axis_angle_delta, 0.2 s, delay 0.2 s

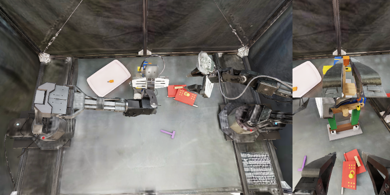R 150 -176 202, 24 73 -64, 94 -33 -1, 50. L 228 -14 205, 96 -5 -26, -5 -100 2, 12. Camera -171 24 869, 35 -2 -94, -4 -100 1

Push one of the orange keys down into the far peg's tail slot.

right position: 0.0 0.0 0.0; rotation: -0.91 0.40 0.15 0.1; gripper: 5.0
left position: 0.1 0.0 0.0; rotation: 0.16 -0.95 -0.27 1.1; gripper: 0.0
